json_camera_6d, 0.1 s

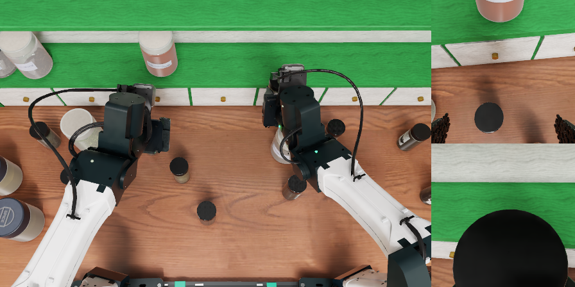R 137 -119 798, -11 -65 75, 99 -12 4, 43. L -148 -50 767, 6 -40 91, 99 11 -2, 77. Camera 906, 0 -36 -93
{"right": {"position": [0.137, -0.119, 0.798], "rotation": [-0.070, -0.752, -0.655, 0.991, -0.125, 0.037], "gripper": 0.043}, "left": {"position": [-0.148, -0.050, 0.767], "rotation": [0.092, -0.909, -0.406, 0.994, 0.110, -0.021], "gripper": 0.077}}

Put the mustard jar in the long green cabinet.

{"right": {"position": [0.110, -0.143, 0.793], "rotation": [-0.035, -0.738, -0.674, 0.998, -0.066, 0.020], "gripper": 0.000}, "left": {"position": [-0.139, -0.053, 0.763], "rotation": [0.079, -0.924, -0.375, 0.995, 0.098, -0.032], "gripper": 0.076}}
